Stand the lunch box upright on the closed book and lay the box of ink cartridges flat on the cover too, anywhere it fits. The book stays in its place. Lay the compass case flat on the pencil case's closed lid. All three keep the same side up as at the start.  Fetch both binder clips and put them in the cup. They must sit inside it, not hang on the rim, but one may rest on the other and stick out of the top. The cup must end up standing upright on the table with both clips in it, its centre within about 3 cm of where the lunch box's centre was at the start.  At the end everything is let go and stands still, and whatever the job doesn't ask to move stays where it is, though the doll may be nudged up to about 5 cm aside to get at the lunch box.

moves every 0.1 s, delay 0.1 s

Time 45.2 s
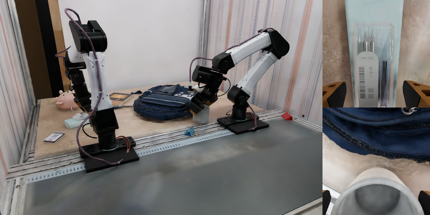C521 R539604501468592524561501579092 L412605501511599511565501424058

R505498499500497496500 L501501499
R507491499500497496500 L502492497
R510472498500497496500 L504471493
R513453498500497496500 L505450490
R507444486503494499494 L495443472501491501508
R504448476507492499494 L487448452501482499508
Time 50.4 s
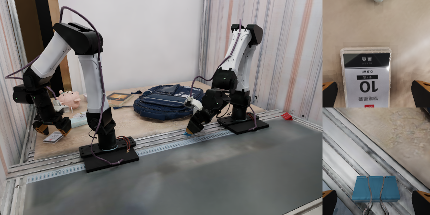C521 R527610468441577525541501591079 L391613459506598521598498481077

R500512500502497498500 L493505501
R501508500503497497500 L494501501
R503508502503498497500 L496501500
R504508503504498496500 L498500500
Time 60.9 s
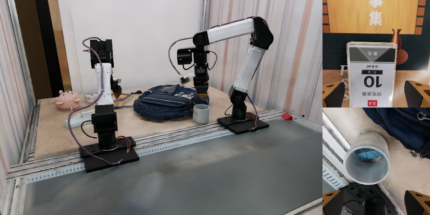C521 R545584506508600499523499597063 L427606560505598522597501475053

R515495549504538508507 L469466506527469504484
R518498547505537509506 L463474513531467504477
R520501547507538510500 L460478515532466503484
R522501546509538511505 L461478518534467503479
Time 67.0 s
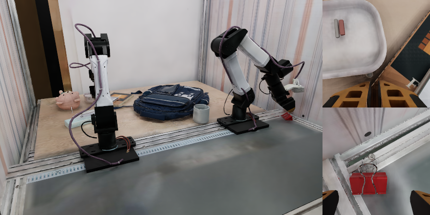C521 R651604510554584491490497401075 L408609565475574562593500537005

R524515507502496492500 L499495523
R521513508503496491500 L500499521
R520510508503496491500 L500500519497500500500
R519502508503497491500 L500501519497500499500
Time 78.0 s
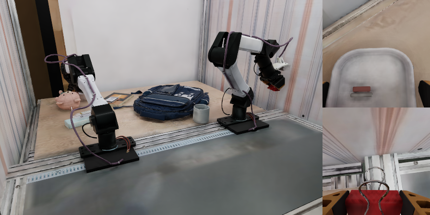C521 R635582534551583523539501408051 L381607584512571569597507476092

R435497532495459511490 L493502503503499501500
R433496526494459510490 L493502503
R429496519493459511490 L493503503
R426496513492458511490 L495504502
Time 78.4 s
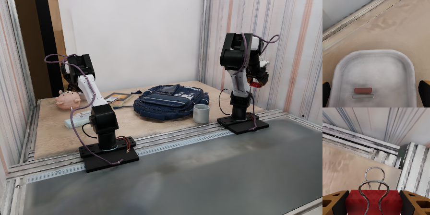C521 R615582546532587538574502433051 L381606585511570570597508477092

R420496505491460511490 L495504501
R415497500489461510490 L495505500
R412498489487465509490 L495505500
R415499480485471508490 L496505500
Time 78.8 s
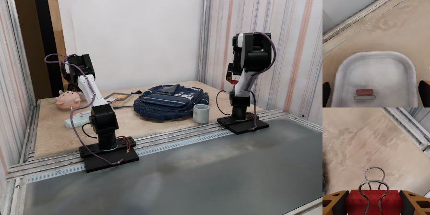C521 R587580549506590543597505476051 L381606585511570571597509477092

R422501465483476505490 L496505500
R430502456482480502490 L496505500
R442501444484482497490 L496505500
R451499438486483493490 L496505500
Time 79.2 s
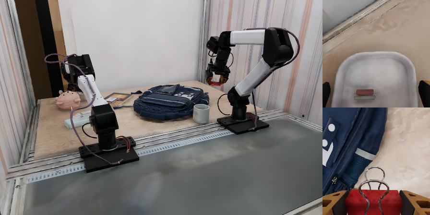C521 R557581537486595528599510513051 L381606585511570571597509477092

R464499430489483490490 L496505500
R475499427491484488490 L496505500
R490506432495487487490 L495505500
R499513440498489486490 L495505500
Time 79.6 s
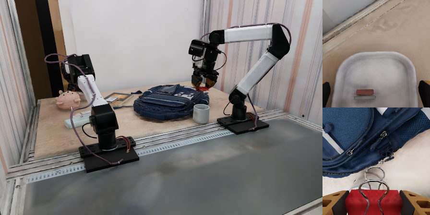C521 R541582512484598515590508543051 L381606585511570571597509477092

R507520465500497488490 L495505500
R510525487501503490490 L496505500
R512520503502507492490 L496505500
R509512505502505494490 L497505500
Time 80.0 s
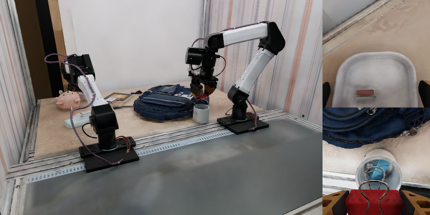C521 R541588501490599513587503549051 L381606585511569571597509477092

R506505504502503495490 L497506499
R507504504502502494490 L498506499
R508505504502502494490 L498506499
R509504505502501494490 L498506499
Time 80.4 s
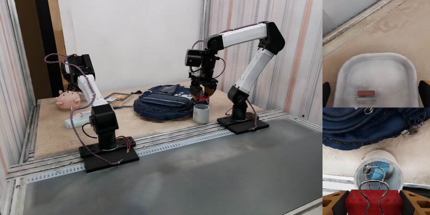C521 R541588501489599513588504547051 L381606585511569571597509477092

R509504505502501494490 L498507499
R510504504502501494490 L498506499
R510504504502501494490 L499506499
R510504504502501493490 L498506499
R510504505502501493490 L498506499
R510504505502501493490 L498506499
R510504504502501494490 L498506499
R510504504502501494490 L498506499
R510504504502501493490 L498506499
R510504504502501493490 L499506499
R510504505502501493490 L498506499
R510504505502501493490 L498506499
R510504504502501493490 L498506499
R510504504502501494490 L498506499
R510504504502501494490 L498506499
R510504504502501494490 L498506499
R510504505502501493490 L498506499
R510504505502501493490 L499506499
R509504504502501494490 L499506499
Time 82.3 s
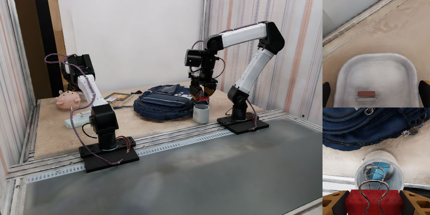C521 R540588501489599513588503547051 L381606585511569572597509477092

R509503504502501495490 L499505499
R509503504502501495490 L499503500
R509503503502501495490 L499502499
R509503503502501495490 L499502499
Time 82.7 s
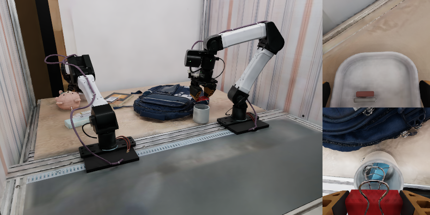C521 R540589502489598514588503547051 L381607585511569571597509476092

R508508504501501495490 L499502499
R508513506501501495490 L499502499
R507518506501500495490 L499502499
R504519506501500496490 L499501499
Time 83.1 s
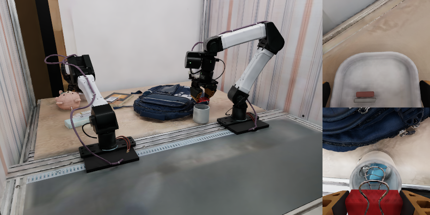C521 R542591502491599514589501546051 L381607585511569572597509476092

R502519505501500496490 L499501499
R500519504501499497490 L499502499
R501513503501499497490 L499501499
R502508503501499497490 L499501499
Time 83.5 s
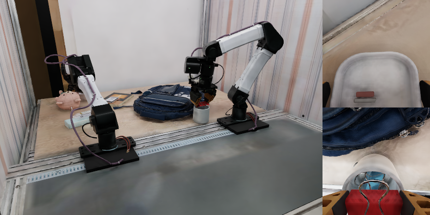C521 R541597503492599514589501545051 L381607585511569572597509476092

R502503503501499497490 L499501499
R504503503501499496490 L499502499
R506503503501499496514 L499501499499500500479
R506503504501499495513 L499501499499500500479
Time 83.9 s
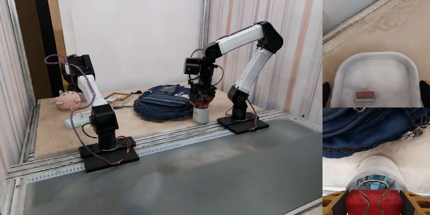C521 R540597503491599514589502545053 L381607585511569572597509476084

R507503504501499495510 L499501499499500500488
R507503504501499495500 L499501499499499500488
R507503503501499495500 L499501499499499500488
R508503503501499495500 L499501499
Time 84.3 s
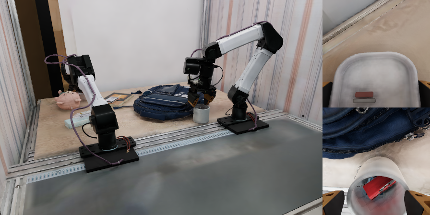C521 R540597503490598514589503545063 L381607585511569572597509476084

R510495503501499495500 L499494498
R511486503501499495500 L500486496
R514467509501499496500 L502467493
R517448515501500496500 L504448490
R522453540502501499500 L520433488
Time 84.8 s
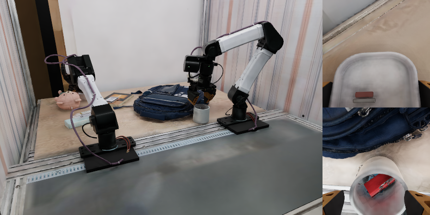C521 R539589505487598515590505544063 L381607585512570571597508476084

R528470561502502499500 L535419489500500501490
R542489571504501497500 L554423494503501502490
R543495566504495498500 L573436502504501503490
R545496556507491499500 L584457507504501503490
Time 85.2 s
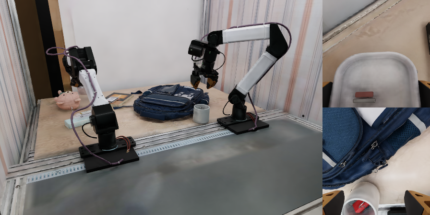C521 R549582529488597523596506527063 L394594581515572567596505473084

R547498553509490500500 L581468512505500503490
R546498544511489500500 L573469513507498504490
R545497539512489499500 L565463513509496504490
R532497527510487499500 L551467515511495505490
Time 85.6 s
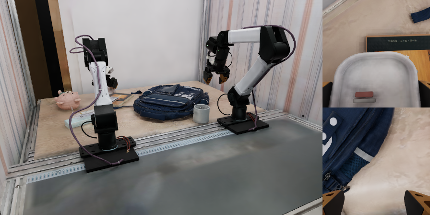C521 R568581546491594532598501521063 L424599583520576562594502467084

R521496519509487499500 L541474519512495504490
R505497510506487501500 L519481518512494504490
R497497504504489502500 L502486515510493503490
R494498502502492502500 L493481513509493503490
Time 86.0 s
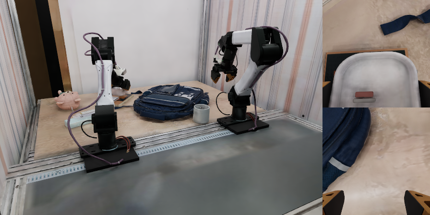C521 R574581551492592538596498527063 L437601585520573565594505466084

R494498501501494503500 L492479511508494503490
R495499500501495503500 L493481508507495502490
R495499500501496503500 L493482506506495502490
R495499500500497503500 L493483505505496502490
